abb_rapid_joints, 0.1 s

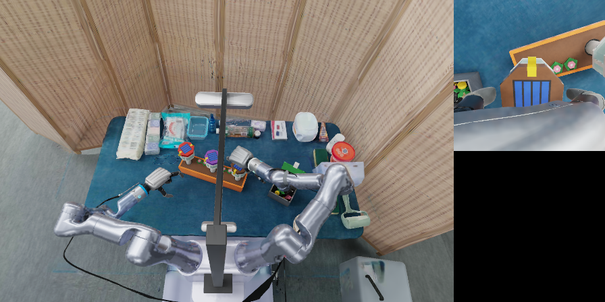R joints 60 -58 31 -117 -6 28 265, 414 -87 208, -2 -3 -100, 59 81 -3, 89, tips -17 77 138, -21 155 133, -28 82 85, -45 82 78, -63 85 72. L joints -18 -61 -10 -94 113 62 -21, 320 206 172, -10 -69 -71, 84 -44 31, 89, tips 0 72 140, 10 153 148, 16 84 79, 34 89 74, 51 88 66. Camera -188 -7 1331, 52 -1 -85, 2 -100 3
T_ROB_R: MoveAbsJ [60.1,-57.6,31.0,-116.8,-6.2,27.6,264.7], vmax, fine, tool0;
T_ROB_R: g_MoveTo 89.3;
T_ROB_R: Set_thumb [-16.9,77.1,138.3];
T_ROB_R: Set_index [-21.5,154.9,132.8];
T_ROB_R: Set_middle [-28.2,81.5,85.4];
T_ROB_R: Set_ring [-45.0,82.3,77.6];
T_ROB_R: Set_little [-63.1,85.0,72.5];
T_ROB_L: MoveAbsJ [-18.4,-61.4,-10.3,-93.6,113.3,62.1,-20.7], vmax, fine, tool0;
T_ROB_L: g_MoveTo 88.9;
T_ROB_L: Set_thumb [-0.3,72.1,140.2];
T_ROB_L: Set_index [10.4,152.7,148.1];
T_ROB_L: Set_middle [16.2,84.1,79.1];
T_ROB_L: Set_ring [34.1,89.4,73.5];
T_ROB_L: Set_little [51.4,87.6,66.4];

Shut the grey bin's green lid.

T_ROB_R: MoveAbsJ [60.5,-57.5,31.0,-116.9,-5.9,27.7,264.7], vmax, fine, tool0;
T_ROB_R: g_MoveTo 97.0;
T_ROB_R: Set_thumb [-17.0,77.0,138.4];
T_ROB_R: Set_index [-21.4,155.1,132.8];
T_ROB_R: Set_middle [-28.2,81.6,85.3];
T_ROB_L: g_MoveTo 94.3;
T_ROB_L: Set_thumb [-0.4,72.7,139.9];
T_ROB_L: Set_index [10.6,152.0,148.2];
T_ROB_L: Set_little [51.4,87.6,66.3];
